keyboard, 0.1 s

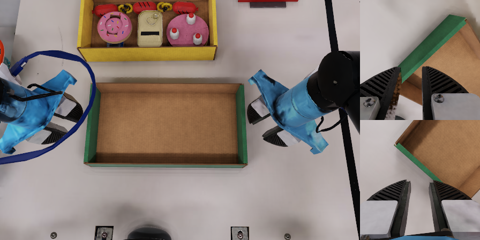R 154 587 151, -21 98 0, -65 -14 75, 26. L -217 582 155, 22 97 7, 68 -20 71, 25. Camera 834, -1 96 27, 100 1 0

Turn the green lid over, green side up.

R> d2 w2 k2 e6 j2 L> a2 w1 k2 q6 l2
